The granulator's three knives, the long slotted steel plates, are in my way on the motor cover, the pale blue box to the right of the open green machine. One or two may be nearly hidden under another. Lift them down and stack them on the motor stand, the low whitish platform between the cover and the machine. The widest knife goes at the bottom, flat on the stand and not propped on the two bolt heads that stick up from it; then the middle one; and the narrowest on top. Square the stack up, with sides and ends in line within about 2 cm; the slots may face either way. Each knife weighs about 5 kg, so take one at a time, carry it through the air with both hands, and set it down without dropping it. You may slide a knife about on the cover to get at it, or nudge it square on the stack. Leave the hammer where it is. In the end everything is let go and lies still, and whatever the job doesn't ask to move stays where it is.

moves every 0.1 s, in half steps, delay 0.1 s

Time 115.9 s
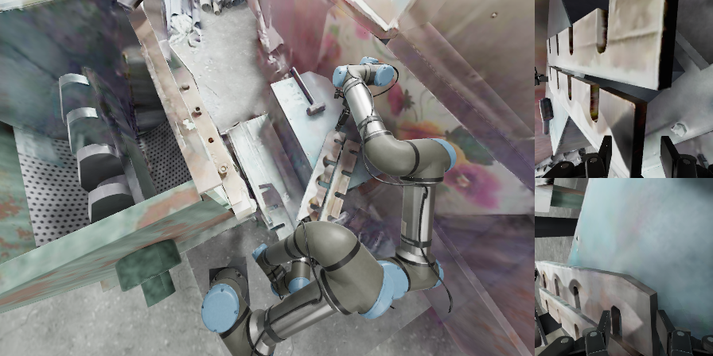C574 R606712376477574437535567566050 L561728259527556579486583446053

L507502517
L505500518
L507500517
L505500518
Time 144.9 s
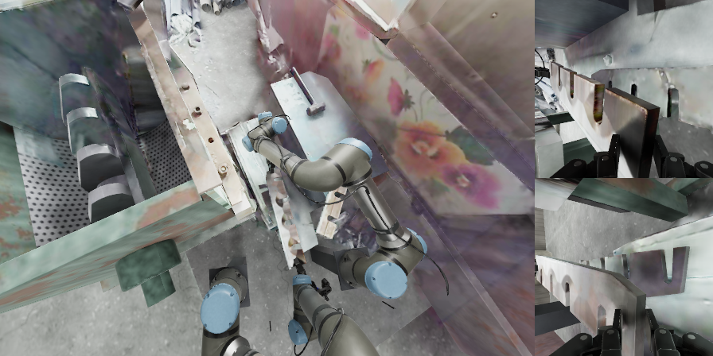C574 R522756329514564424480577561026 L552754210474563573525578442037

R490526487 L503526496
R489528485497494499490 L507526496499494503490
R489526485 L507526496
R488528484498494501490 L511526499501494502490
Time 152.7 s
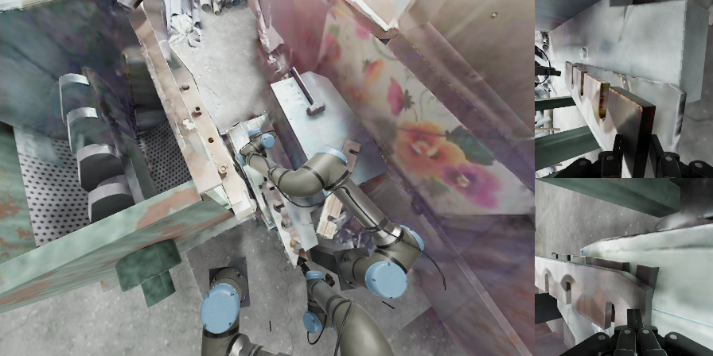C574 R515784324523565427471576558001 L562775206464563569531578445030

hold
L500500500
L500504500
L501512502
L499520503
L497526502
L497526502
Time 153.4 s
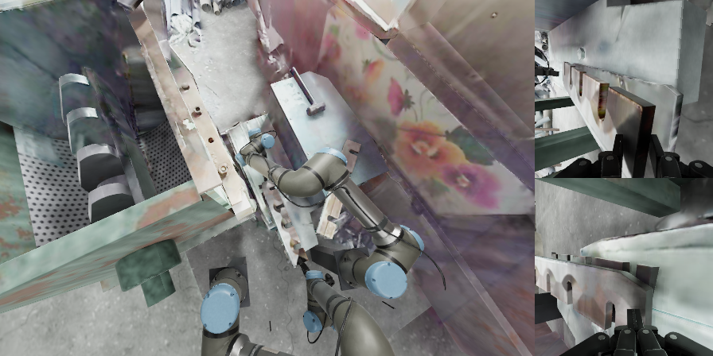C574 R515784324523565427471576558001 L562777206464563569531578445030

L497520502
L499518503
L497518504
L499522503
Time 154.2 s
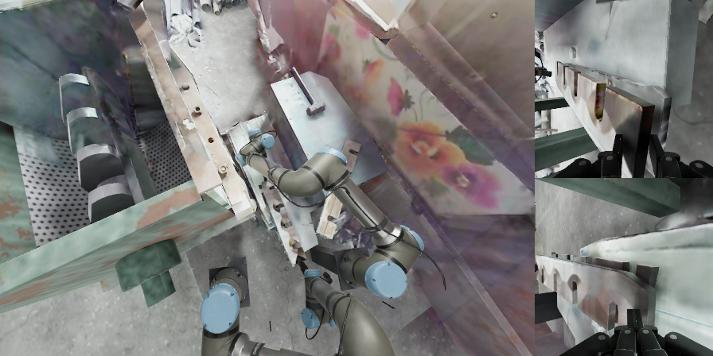C574 R515784324523565427471576558001 L562784207464563569531578445030

L497514502
L499510503
L500500500
hold
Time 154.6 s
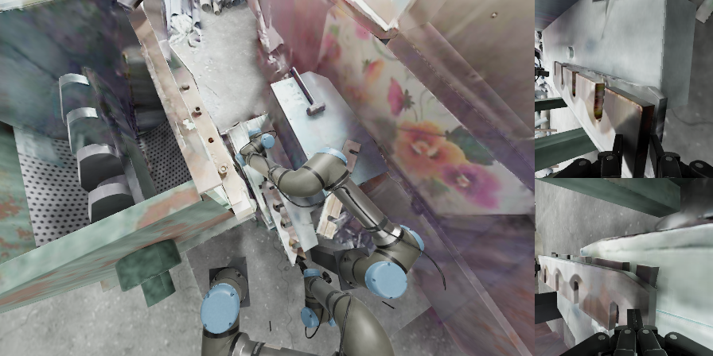C574 R515784324523565427471576558001 L562786207464563569531578445030

L497486499
L500478500
L500470500
L500470500
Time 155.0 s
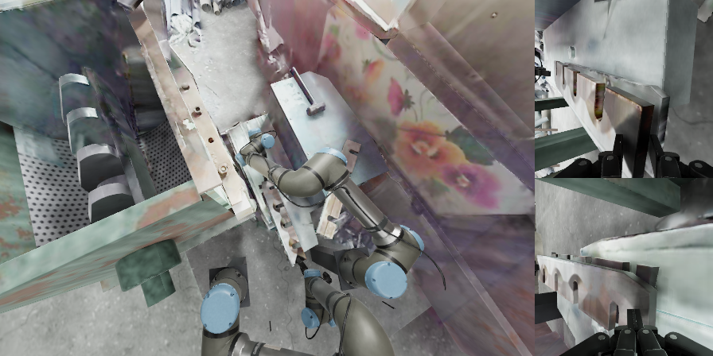C574 R515784324523565427471576558001 L562784206464563569531578445029

L500470500
L500468500
L500468500
L500456500
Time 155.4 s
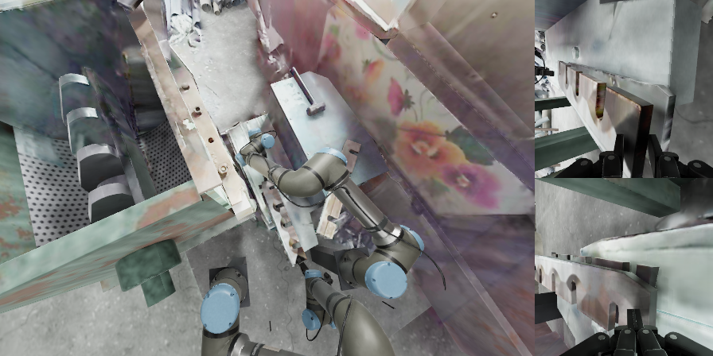C574 R515784324523565427471576558001 L562778206464563569531578445027

L502470499
L500470500
L500468500
L500470500
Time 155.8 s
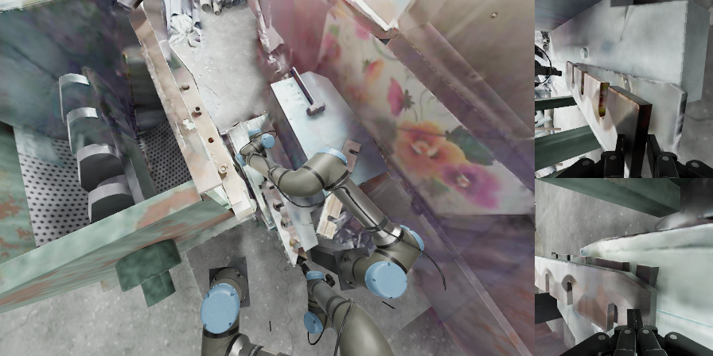C574 R515784324523565427471576558001 L562774206464563569531578445025

L502480499
L502490499
hold
hold
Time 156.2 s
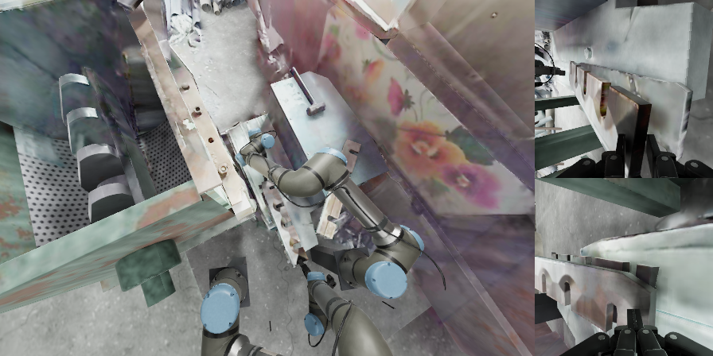C574 R515784324523565427471576558001 L562771206464562569531578446024

hold
L502500499
L502502499
L502508499
L501514497503500501490
L501518497505500502490
L499518498505500502490
L499514498
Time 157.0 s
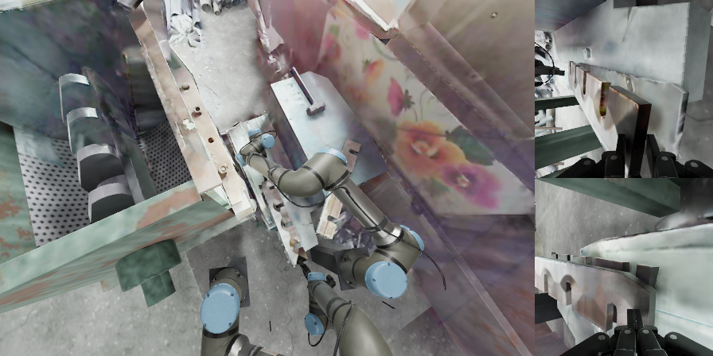C574 R515784324523565427471576558001 L562773206463561570531579447024

L499512498504500503490
L500512500
L500512500
L498510501503502501490
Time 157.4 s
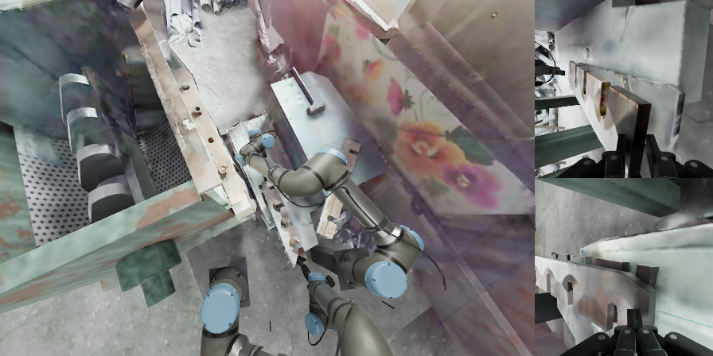C574 R515784324523565427471576558001 L562776205463560571530580448024

L500510500
L500510500504500503490
L500508500
L497508499
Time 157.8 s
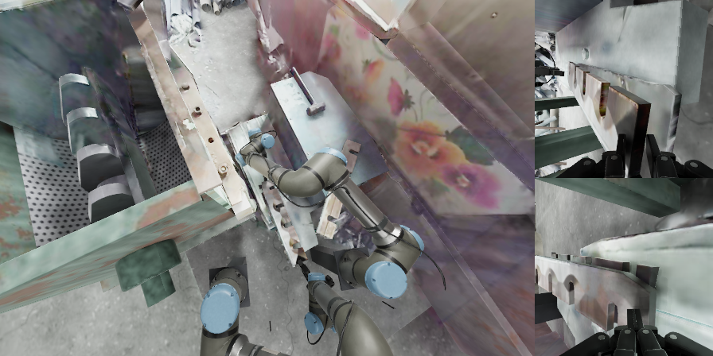C574 R515784324523565427471576558001 L563778205463559572530581449024

L497506499
L498506501503502501490
L498506501
L498506501
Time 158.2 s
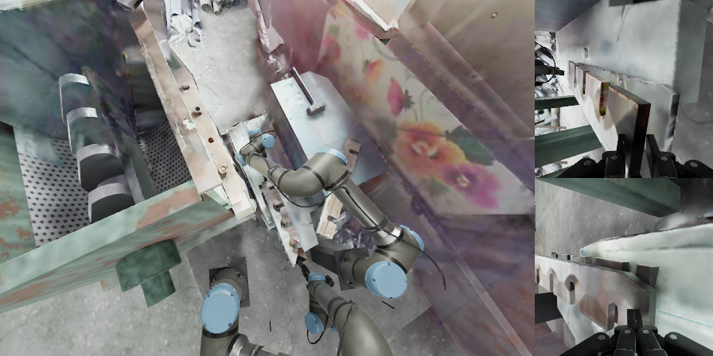C574 R515784324523565427471576558001 L562779205463558572530581450024

L498506501
L498504501502500503490
L498506501
L498504501
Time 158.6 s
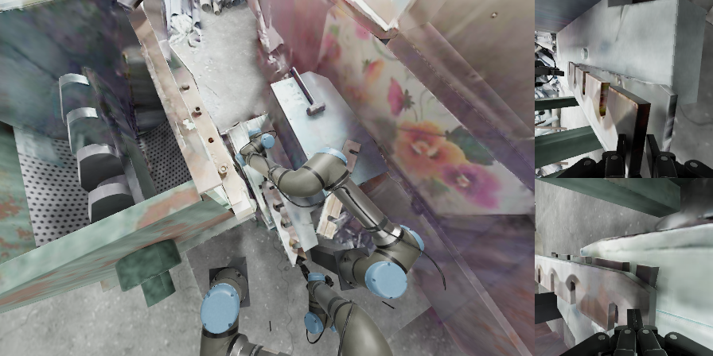C574 R515784324523565427471576558001 L562780205463558573529582450024

L497506499
L498504501
L498506501503500501490
L500504500
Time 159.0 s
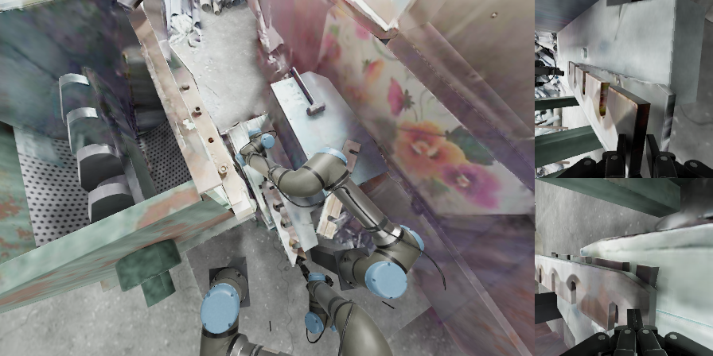C574 R515784324523565427471576558001 L562781205462557573529582451023

hold
hold
hold
hold
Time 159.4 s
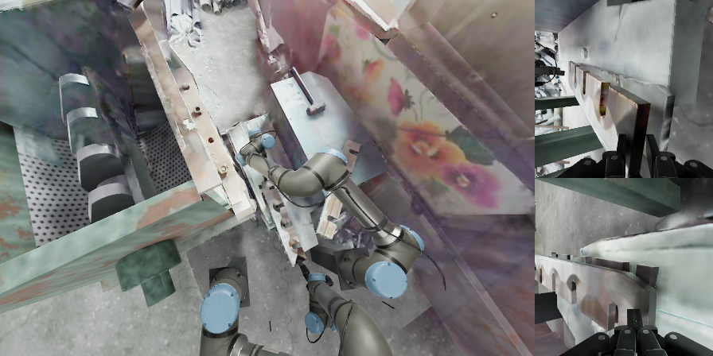C574 R515784324523565427471576558001 L563781205462557573529582451023

L498504501
L498506501
L498512501504500503490
L497514499
L497516499506500503490
L497514499
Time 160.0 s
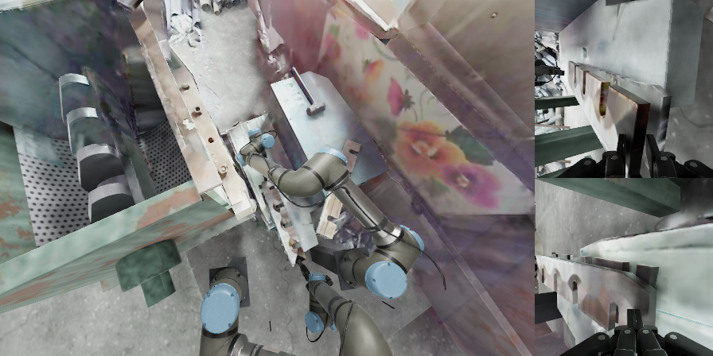C574 R515784324523565427471576558001 L563783205462555574529583453023

L498514501
L498510501
L498508501504502503490
L498508501
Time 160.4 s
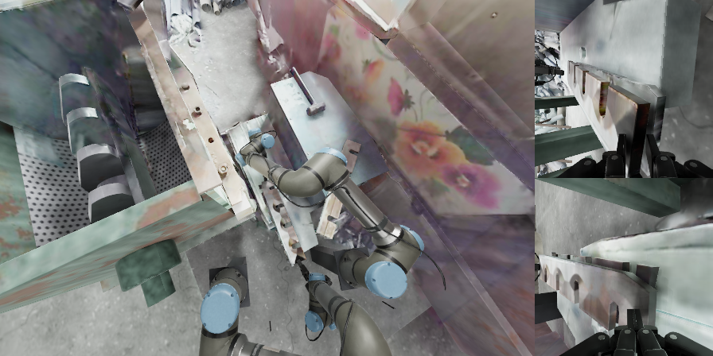C574 R515784324523565427471576558001 L563786205462554575528584454023

L498510501
L498508501
L498508501502500503490
L498504501
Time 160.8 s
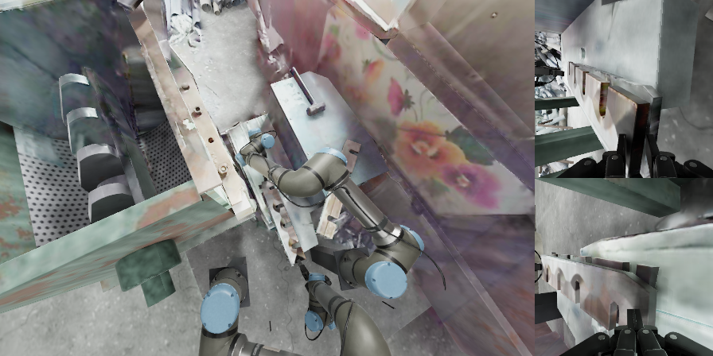C574 R515784324523565427471576558001 L563787204462553576528585455023

L498504501
L496504500
L498506501
L498506501503500501490
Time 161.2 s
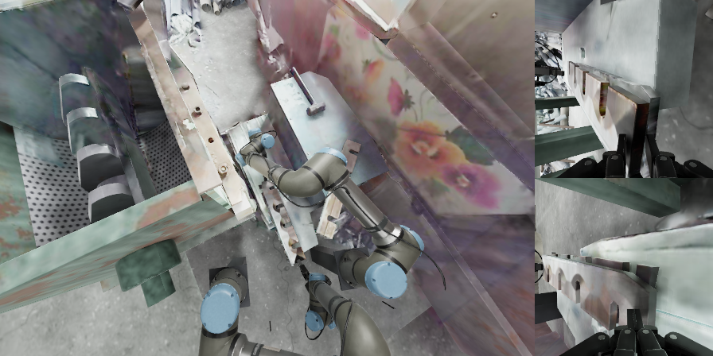C574 R515784324523565427471576558001 L563788204461552576527585455023

L498506501
L497504502
L496504500
L498504501504500503490
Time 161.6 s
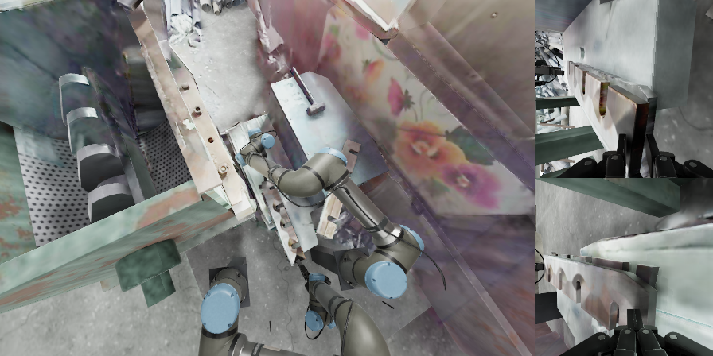C574 R515784324523565427471576558001 L563789204461552576527585456023

L498506501
L498506501
L497504502
L497504502
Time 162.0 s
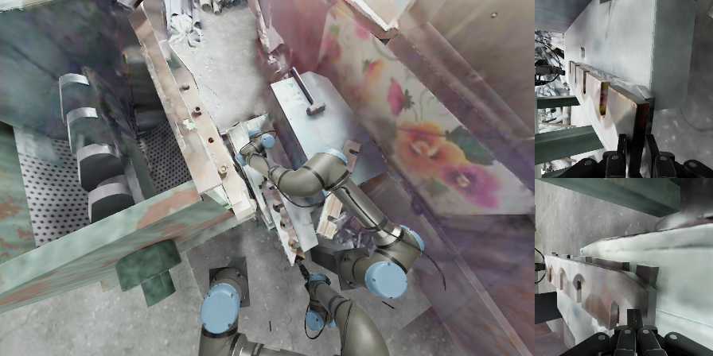C574 R515784324523565427471576558001 L563790204461551577527586457023

L497502502
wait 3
L498502501
L498504501
L498506501
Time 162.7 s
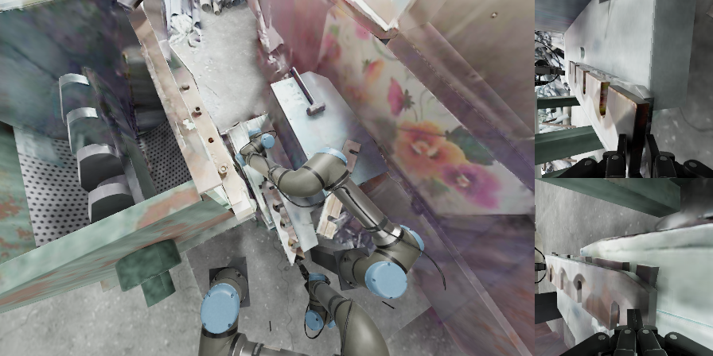C574 R515784324523565427471576558001 L563790204461550577527586457022

L497506499
L497506499500500500514
L497506499500500500513
L499506494498500501513
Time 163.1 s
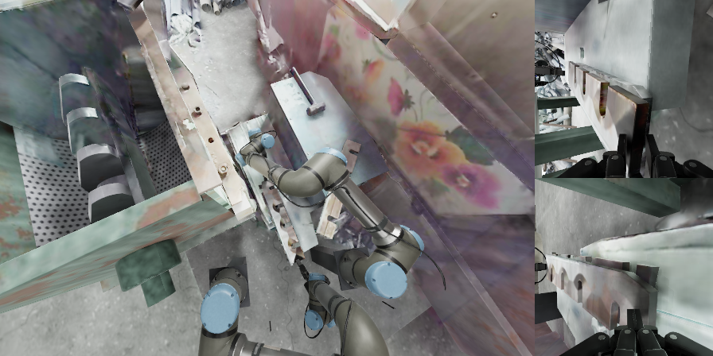C574 R515784324523565427471576558001 L563791204461550577527586457025

L499506489499500503508
L502504483
L504504482
L500500500
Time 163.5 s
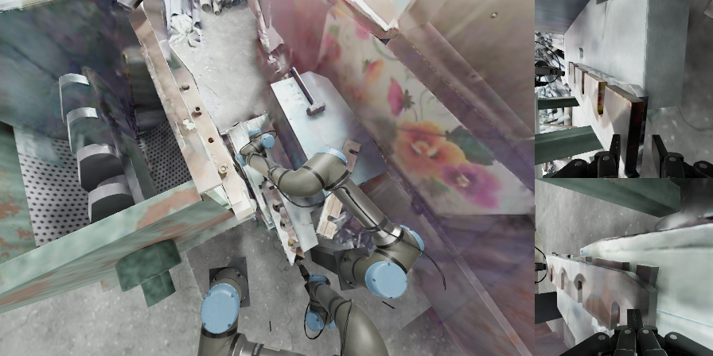C574 R515784324523565427471576558001 L563791203461550577526587457035

L500500500
hold
L502500495
hold
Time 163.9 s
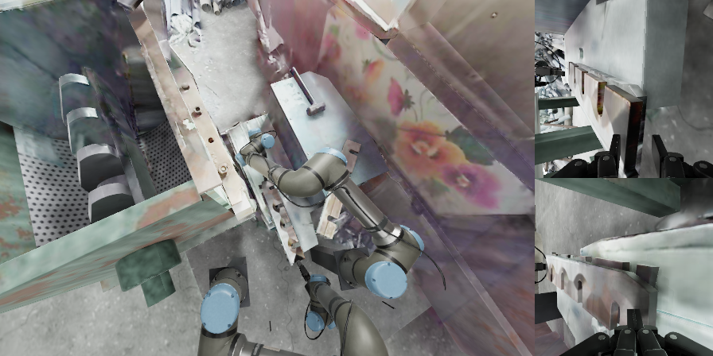C574 R515784324523565427471576558001 L563791203461550577525587457035

hold
hold
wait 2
R498488501 L503490494
R499476503 L507480487
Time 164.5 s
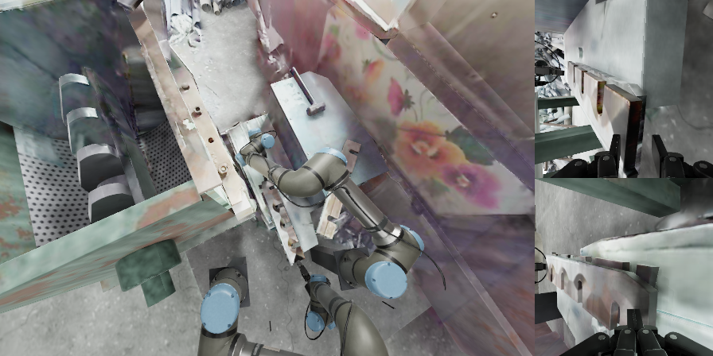C574 R515784324523565427471576558001 L563791203460550577526587457035

R497458504 L507464484
R497448504 L506454490
R503428501502500499540 L498434497500502500516
R508412498502500499540 L493420499500506500516
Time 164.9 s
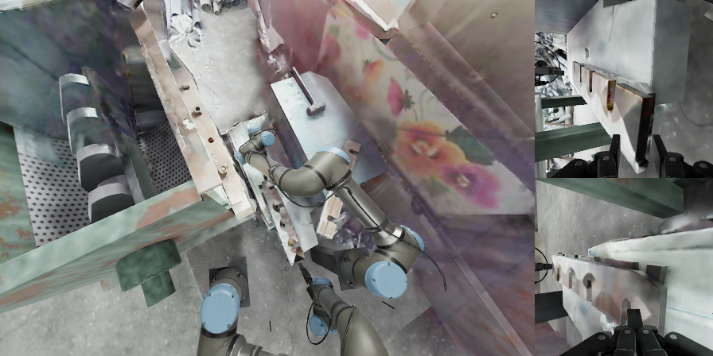C574 R515776324523564427471576558001 L564783201460550577526587457036

R526388493504504495540 L480404505497514504516
R540378489506504494536 L471396509495520507500
R561372482511508491524 L460396515491524512500
R571376479514506492512 L459400521488526511500
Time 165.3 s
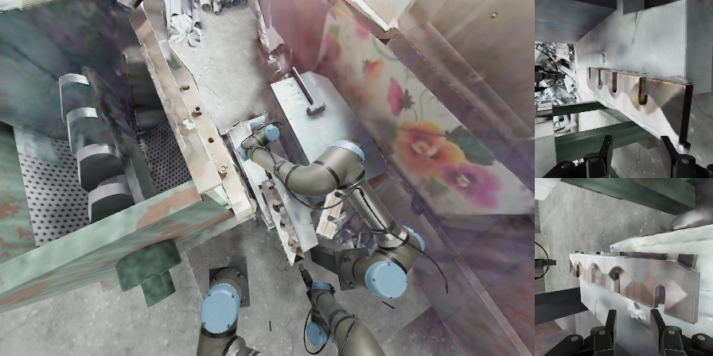C574 R521759323523566428475575561044 L560768202465550579519586453051

R584382474517510490500 L462408526485526511500
R588386473518508492500 L467408532486524508500
R595392470523512492500 L479412537484522504500
R599396468525512495500 L487414542482520501500
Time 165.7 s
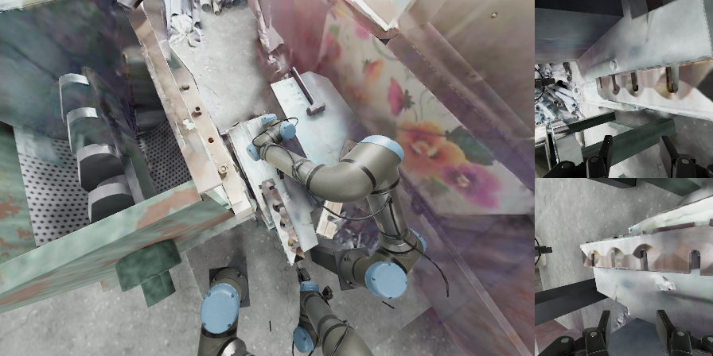C574 R536738318524571434483570569050 L554751206475556579506583444051

R605404466529514495500 L497416548480518497500
R608408467530514497500 L503418551481516495500
R614414466535518497500 L514418554482518492500
R617418467537520500500 L518420556483520491500
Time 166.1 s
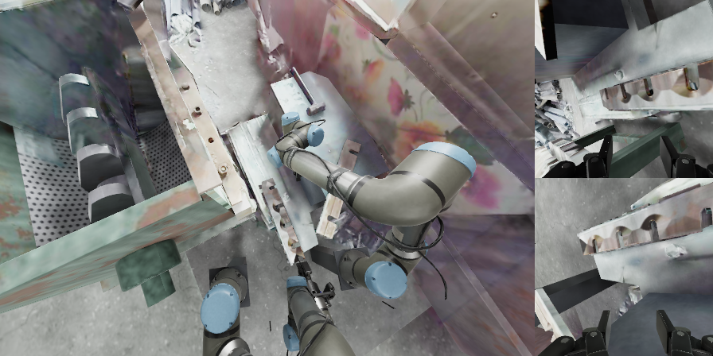C574 R555721312521581446491557582050 L553735215485565574500575434051

R622428468539522501500 L523420558487522489500
R625434469540524503500 L524422560490524487500
R630444471543528503500 L530426561495528487500
R632450470546530504500 L532428565498530488500
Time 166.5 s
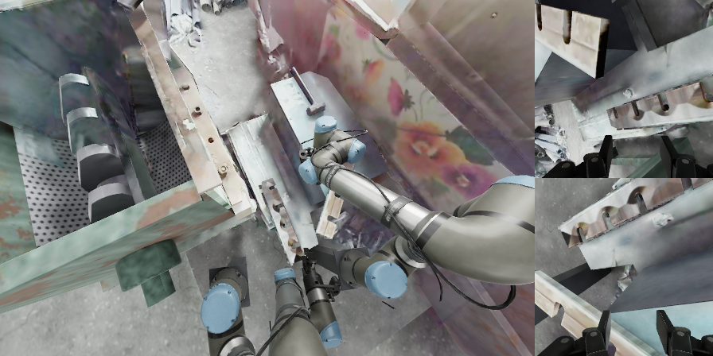C574 R577708306514592464504536593050 L557721225500571570495570429051

R637466474549534505500 L534436566503534489500
R639478475549536505500 L534442566506534490500
R637504483544536505500 L532468558510534494500
R628520488539532504500 L529490552511530496500
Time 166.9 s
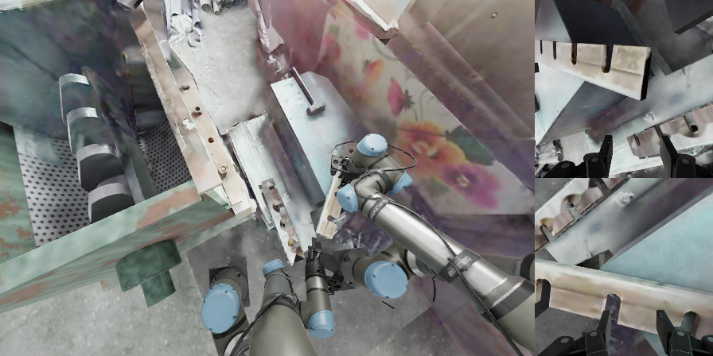C574 R602703301507599491523507597050 L564710237520569569486572432051

R600544499526522501500 L519526533509522500500
R575554506516514500500 L510544522506512499500
R541556512506504499500 L503554505
R525548509 L502548503
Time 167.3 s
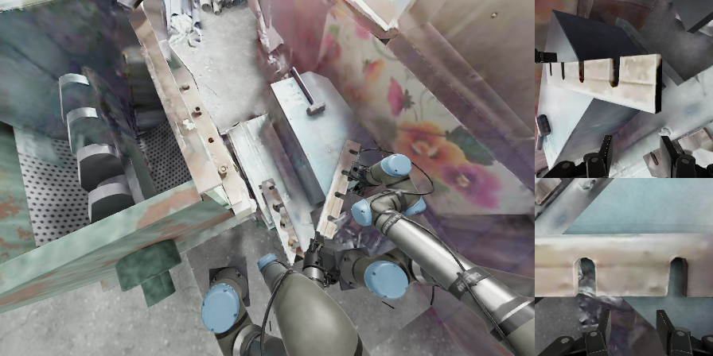C574 R619710301505600506536493593050 L567713243529565570479576438051

R509526504 L500528500
R505510502 L498514501
hold
hold
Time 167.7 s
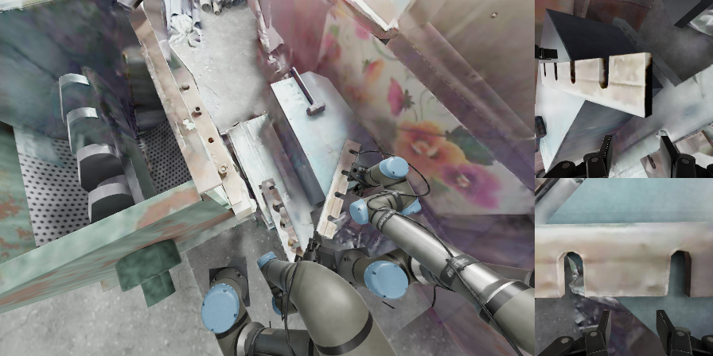C574 R621715302506600506536492593050 L567718243530565570479576439051

hold
hold
R501506502499500503500
R503514501
R503522501
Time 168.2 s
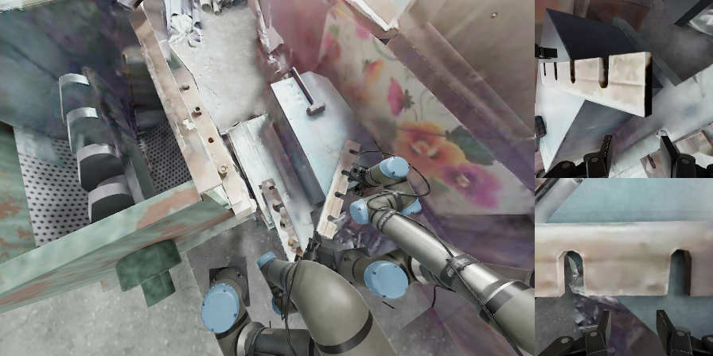C574 R621715302505600506536493593050 L567718243529565570479576438051

R501524502
R501524502
R500522500
R500518500
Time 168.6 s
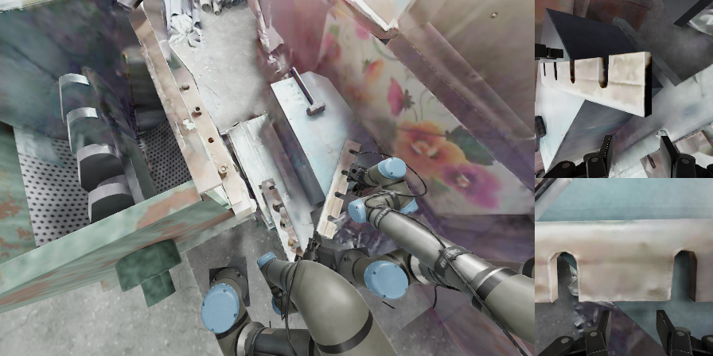C574 R622719302505600506536493593050 L567718243529565570479576438051

R497516499
R497510502
R494508501
R492504502
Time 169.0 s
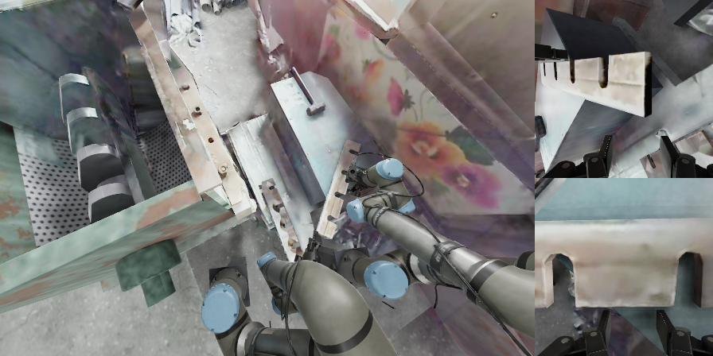C574 R621722302505600506536493593050 L567718243529565570479576438051

R490502503
R490500503
R489500501
R487502501
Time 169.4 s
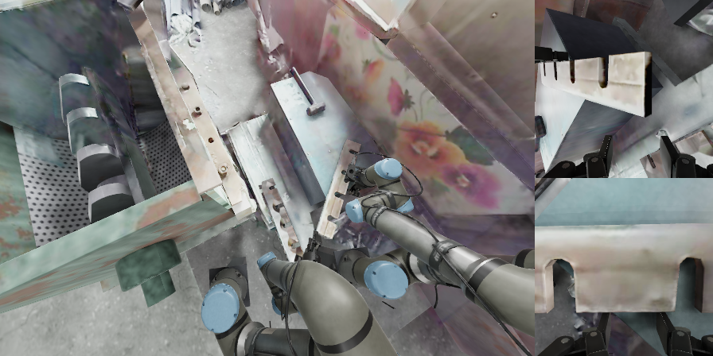C574 R620722303505600506536493593050 L567718243529565570479576438051

R484502500
R479502500
R477502499
R474502499
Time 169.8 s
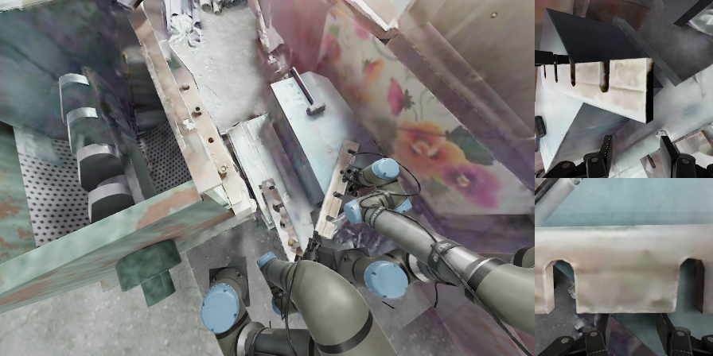C574 R618722303505600506536493593050 L567718243529565570479576438051

R476502498
R476502498
R477502499
R475502500
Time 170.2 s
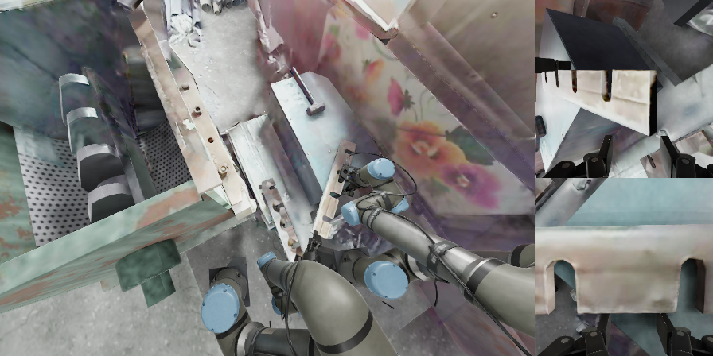C574 R614722302505600506536493593050 L567718243529565570479576438051

R475502500
R474500499
R474500499
R475500500
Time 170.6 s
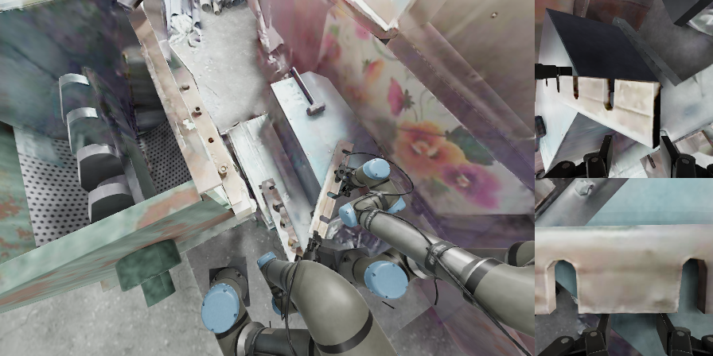C574 R610722302505600506536493593050 L567718243529565570479576438051

R475502500
R479502500
R480500502
R485500502
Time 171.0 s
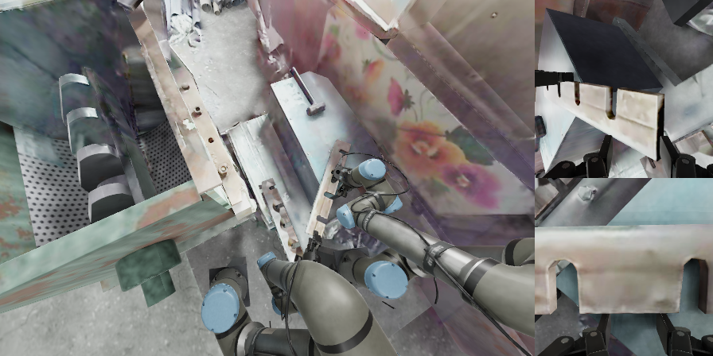C574 R606723302505600506536493593050 L567718243529565570479576438051

R488500502
R492500502
R496500500
R497500502
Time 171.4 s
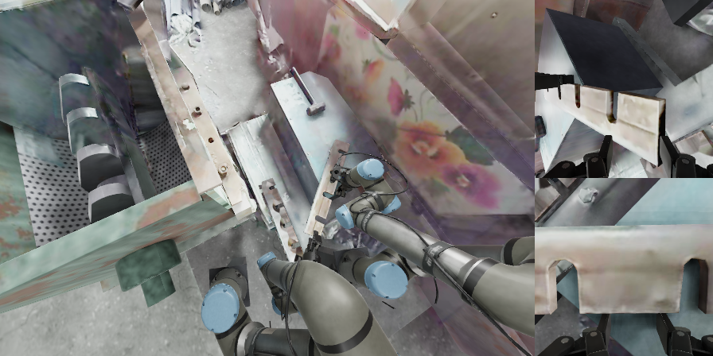C574 R605723302505600506536493593050 L567718243529565570479576438051

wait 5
R500488500
R502476499
R503462498
R503456498
R501438502
R500422504498500501500
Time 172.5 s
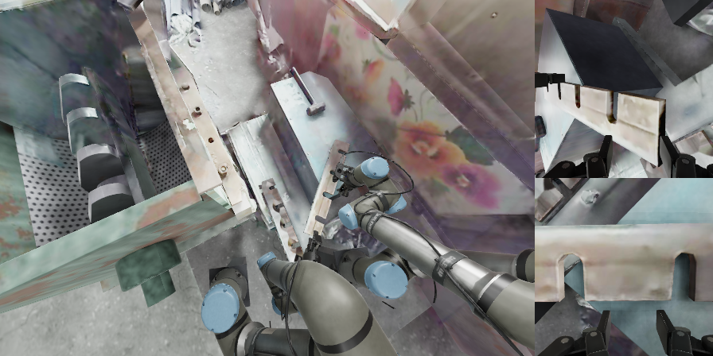C574 R606715301505600506536493593050 L567718243529565570479576438051

R497400520491500500500
R495388532484500500500
R492390564471500502500
R490402584459500505500
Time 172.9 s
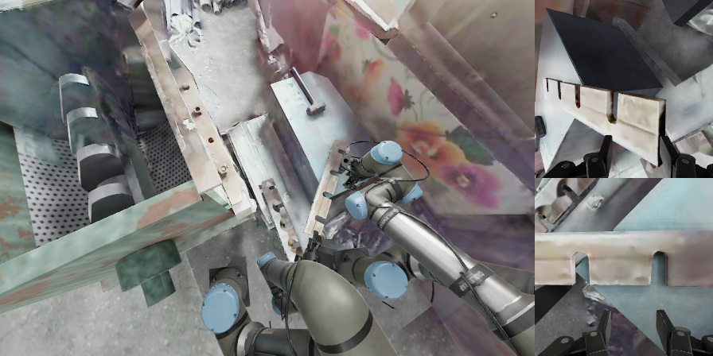C574 R605698305505600499536499593050 L567718243529565570479576438051

R491434611450502512500
R489456619447502516500
R494490629449504524500
R496504633451506527500 L500502500
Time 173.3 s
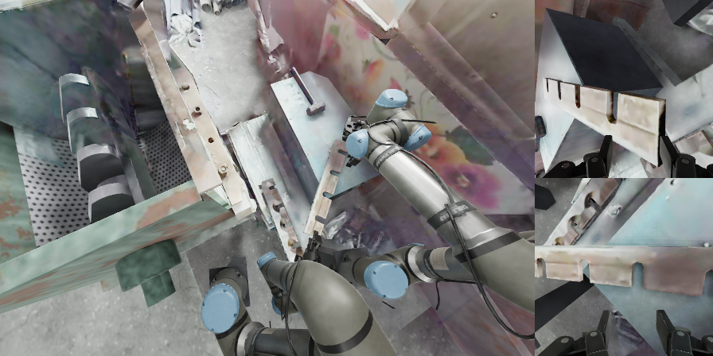C574 R603686328496594466535534587050 L567718243529565570479576438051

R506534630458508531500 L501506502
R510550625465508531500 L502508503
R521576603473506526500 L503510505499502503500
R527586586482506521500 L503510505
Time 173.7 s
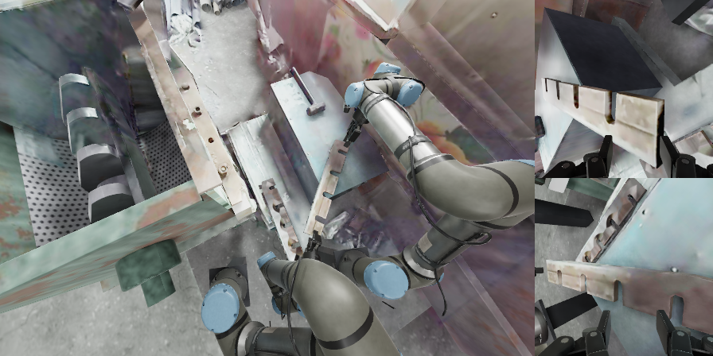C574 R605694350477581446530559575050 L567719243529565570478576438051

R531586551488504511500 L501510506
R529578536495504507500 L500510504
R523560517 L500506504
R519550514 L501506502
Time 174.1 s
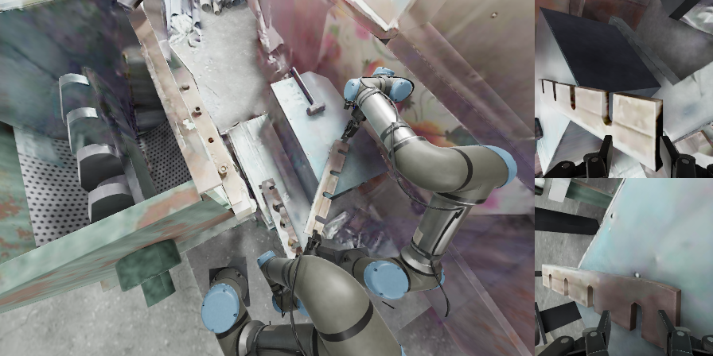C574 R611708358471576442528564571050 L567721244529566569477575438051

R510526506
R506514503
hold
hold
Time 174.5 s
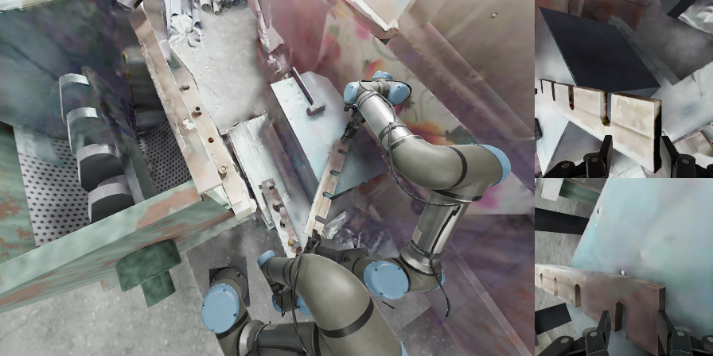C574 R612711359471576442528564571050 L567721244529566569477575438051

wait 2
R498502501498500497500 L503506501503500498500
R498502501496500493500 L503514501507500496500
R498504501493500492500 L500522500510500497500
R498504501493500492500 L499522498510500497500
R499504503493500492500 L500522500510498497500
